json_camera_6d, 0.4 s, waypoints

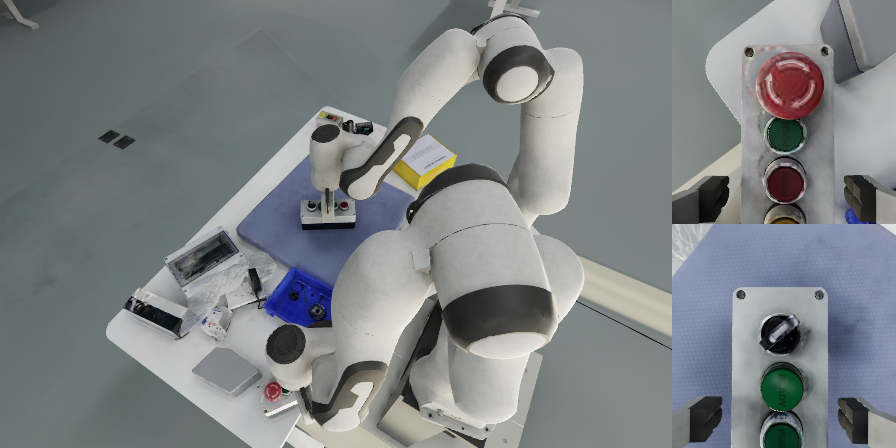R -26 -60 1110, 0 58 81, -3 -81 58, 78. L -86 372 850, 0 58 81, -39 -75 54, 78. Camera 995, 0 -58 -82
{"right": {"position": [-0.026, -0.060, 1.110], "rotation": [-1.000, 0.023, -0.022, -0.031, -0.813, 0.581], "gripper": 0.078}, "left": {"position": [-0.086, 0.372, 0.850], "rotation": [-0.920, 0.319, -0.227, -0.392, -0.748, 0.536], "gripper": 0.078}}

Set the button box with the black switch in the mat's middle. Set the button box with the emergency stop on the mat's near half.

{"right": {"position": [-0.027, -0.047, 1.129], "rotation": [-0.999, 0.024, -0.022, -0.032, -0.813, 0.581], "gripper": 0.078}, "left": {"position": [-0.088, 0.385, 0.868], "rotation": [-0.921, 0.318, -0.224, -0.389, -0.748, 0.538], "gripper": 0.078}}
